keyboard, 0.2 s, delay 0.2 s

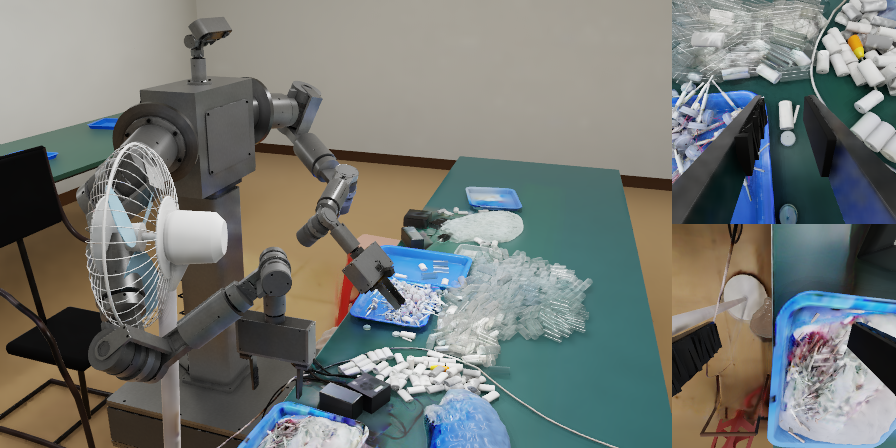R -129 817 1201, -1 100 -1, 95 0 -32, 96. L 168 799 1573, 64 71 -29, -42 0 -91, 27. Camera 900, 0 34 94, 100 0 0

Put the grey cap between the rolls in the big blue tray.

R> x1 L> f6 x2
